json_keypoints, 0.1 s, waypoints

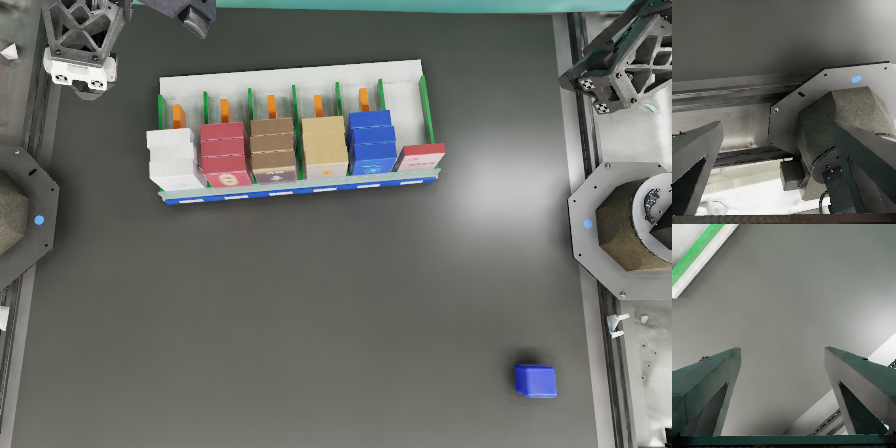R 154 -295 215, 29 33 -90, 75 -67 0, 43. L 140 260 193, -23 33 -92, -97 -11 20, 56. Camera -137 -3 677, 21 -3 -98, 1 -100 4
{"right": {"points": [119.6, -334.0, 323.2, 130.6, -273.8, 215.3, 177.6, -315.7, 215.1]}, "left": {"points": [167.6, 220.4, 303.2, 103.2, 255.7, 201.0, 176.9, 264.3, 185.6]}}

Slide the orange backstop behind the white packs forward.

{"done": true}
